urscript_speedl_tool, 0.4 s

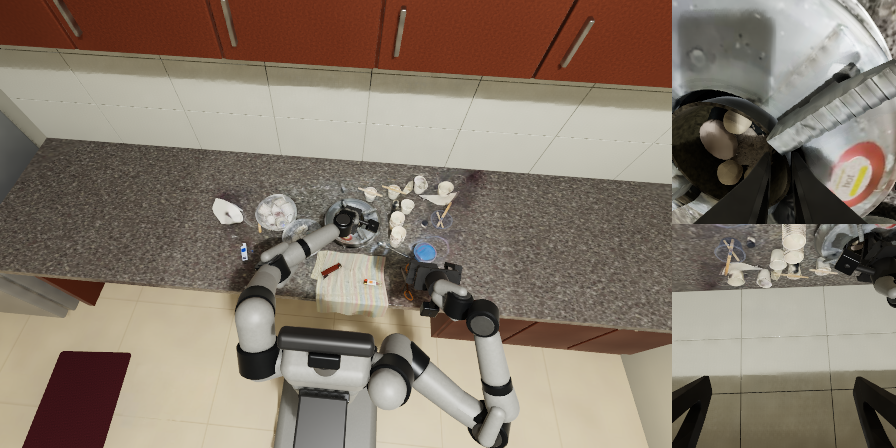R 265 893 406, 6 61 79, -99 -4 10, 89. L 70 1218 717, 7 97 24, -32 25 -91, 13. Camera 1298, 1 86 51, 100 -1 0

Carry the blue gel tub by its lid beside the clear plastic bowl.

speedl(in_tool([0.000, 0.000, 0.000, 0.00, 0.00, 0.00]), a=5) # right
rq_move(2) # right
speedl(in_tool([-0.004, -0.001, -0.067, 0.00, 0.00, 0.00]), a=5) # left
rq_move(218) # left
